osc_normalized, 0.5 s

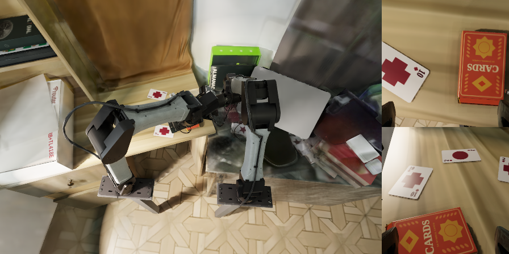R 343 -22 66, -17 92 -36, 99 17 -2, 80. L 262 30 96, 39 22 -89, 47 -88 -2, 84. Camera -153 -23 848, 46 2 -89, 6 -100 1

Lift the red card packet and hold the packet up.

[0.000, 0.000, 0.000, 0.000, -0.006, 0.001, -0.63, 0.058, -0.152, -0.026, 0.020, -0.045, -0.073, -0.83]
